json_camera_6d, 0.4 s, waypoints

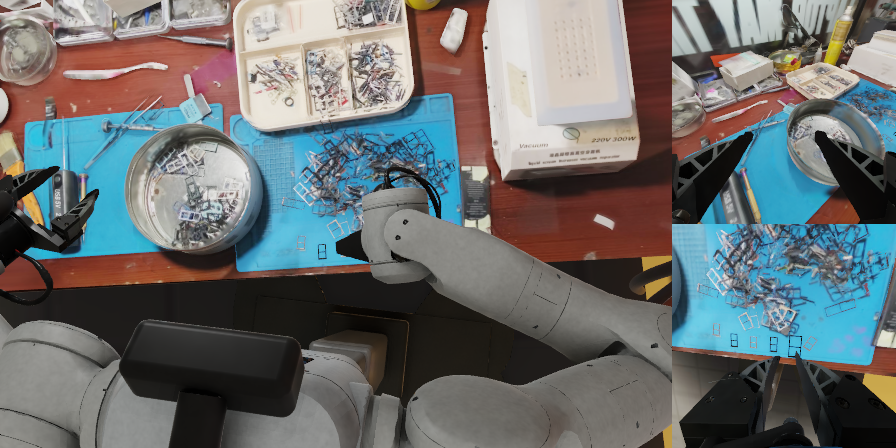R 75 34 959, 1 9 100, 100 -9 0, 26. L -404 -65 924, 48 -63 62, 86 46 -19, 82. Camera 1019, -14 -12 -98
{"right": {"position": [0.075, 0.034, 0.959], "rotation": [-0.086, -0.992, 0.094, 0.996, -0.086, 0.003], "gripper": 0.026}, "left": {"position": [-0.404, -0.065, 0.924], "rotation": [0.164, -0.624, -0.764, 0.864, 0.464, -0.194], "gripper": 0.082}}

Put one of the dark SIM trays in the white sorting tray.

{"right": {"position": [0.055, 0.038, 0.978], "rotation": [-0.053, -0.990, 0.132, 0.989, -0.071, -0.132], "gripper": 0.026}, "left": {"position": [-0.404, -0.065, 0.924], "rotation": [0.164, -0.624, -0.764, 0.864, 0.464, -0.194], "gripper": 0.082}}
